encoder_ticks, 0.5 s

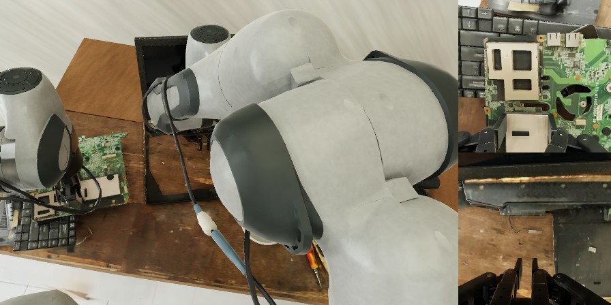R joints 34 29 -8 -115 7 144 11, 539 41 53, 0 0 -100, 19 -98 0, 16. L joints 30 -6 -21 -163 -5 158 -98, 357 297 78, 0 1 -100, 93 36 1, 53. Camera 4 -22 845, 55 0 -83, 11 -99 8
2440,2380,1958,738,2126,3681,2169,16,2388,1984,1814,191,1993,3850,934,53

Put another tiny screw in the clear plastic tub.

2440,2425,1962,789,2130,3676,2179,16,2388,1984,1814,191,1993,3850,934,13
